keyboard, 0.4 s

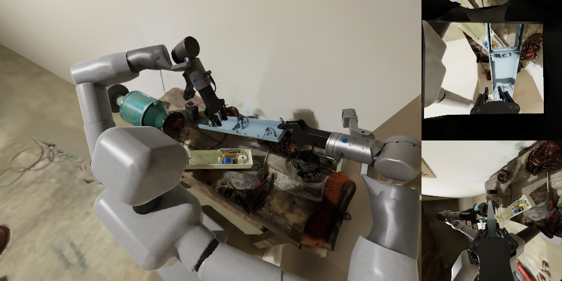R 226 419 335, -57 48 67, 38 87 -31, 21. L 40 470 419, 47 80 -38, 63 0 78, 28. Camera 791, 0 82 57, 100 0 0

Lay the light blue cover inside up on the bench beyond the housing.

R> x21 L> d6 f10 s4 x4
